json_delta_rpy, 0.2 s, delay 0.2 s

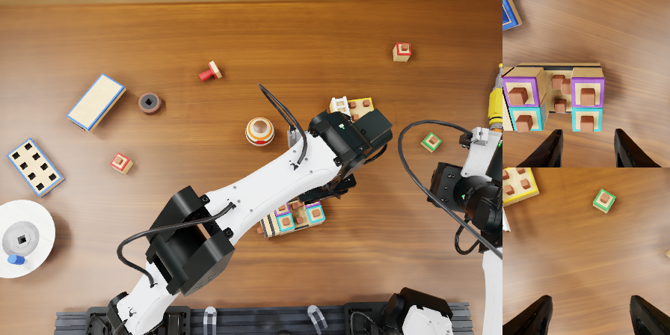R 233 -318 195, 49 -11 -87, -24 -97 -1, 53. L 240 -96 115, 0 -1 -100, 26 -96 1, 34. Camera 33 30 903, 31 0 -95, -2 -100 0

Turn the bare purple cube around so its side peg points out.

{"right": {"grip": 0.56}, "left": {"position": {"x": 2.1, "y": 2.1, "z": -21.2}, "rotation": {"roll": 1.2, "pitch": -0.5, "yaw": 0.0}, "grip": 0.37}}
